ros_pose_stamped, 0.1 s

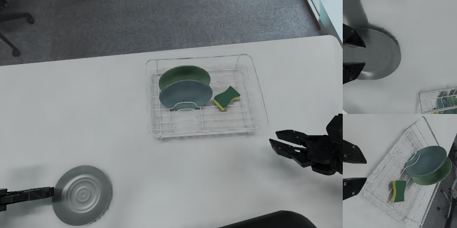R 315 -285 190, 58 41 -70, 58 -82 1, 27. L 282 396 90, 13 -69 -71, -21 -72 66, 28. Camera 153 44 819, 41 -6 -91, -15 -99 0
right_pose: {position: {x: 0.3147, y: -0.2850, z: 0.1902}, orientation: {x: -0.879, y: -0.282, z: -0.368, w: 0.113}}
right_gripper: {position: 0.0269}
left_pose: {position: {x: 0.2815, y: 0.3959, z: 0.0904}, orientation: {x: 0.923, y: -0.072, z: 0.098, w: 0.366}}
left_gripper: {position: 0.0283}

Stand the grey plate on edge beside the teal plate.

right_pose: {position: {x: 0.3130, y: -0.2858, z: 0.1906}, orientation: {x: -0.882, y: -0.278, z: -0.364, w: 0.113}}
right_gripper: {position: 0.0279}
left_pose: {position: {x: 0.2783, y: 0.4091, z: 0.0782}, orientation: {x: 0.915, y: -0.045, z: 0.063, w: 0.395}}
left_gripper: {position: 0.0285}
